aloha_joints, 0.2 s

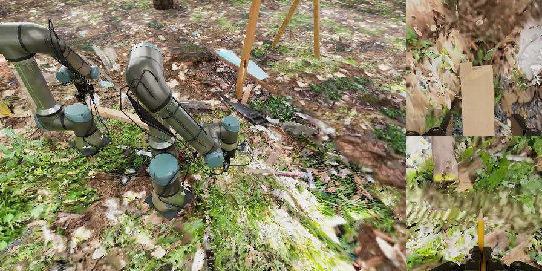R joints 45 -92 149 -146 -90 -161, 303 -413 58, -1 2 -100, -89 -45 0, 7. L joints 128 -90 139 -139 -94 110, 211 617 94, 6 -4 -100, 95 31 4, 71. Camera -418 -825 1040, 59 45 -67, 61 -79 0
[2.233, -1.576, 2.428, -2.434, -1.638, 1.921, 0.81, 0.794, -1.614, 2.604, -2.542, -1.564, -2.813, 0.08]

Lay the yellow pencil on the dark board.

[2.233, -1.576, 2.428, -2.434, -1.638, 1.921, 0.81, 0.793, -1.663, 2.588, -2.479, -1.564, -2.814, 0.00]
